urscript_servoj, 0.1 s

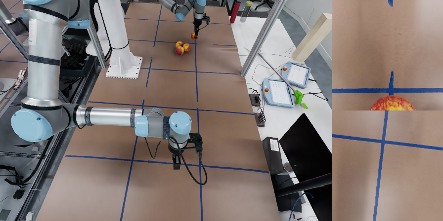R joints 90 -98 99 -90 131 -4, 434 -837 203, -1 -5 -100, 8 -100 5, 88. L joints -55 -116 -84 -101 -126 -46, 593 390 84, 0 0 -100, -2 -100 0, 71. Camera 399 -1114 996, -2 57 -82, 100 6 1
servoj([1.5683, -1.7027, 1.7235, -1.5791, 2.2875, -0.0733]) # right
rq_move(0) # right
servoj([-0.9537, -2.0261, -1.4637, -1.7669, -2.1964, -0.7974]) # left
rq_move(49) # left

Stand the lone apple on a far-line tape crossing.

servoj([-0.9437, -2.0421, -1.4074, -1.8129, -2.1908, -0.8085]) # left
rq_move(165) # left
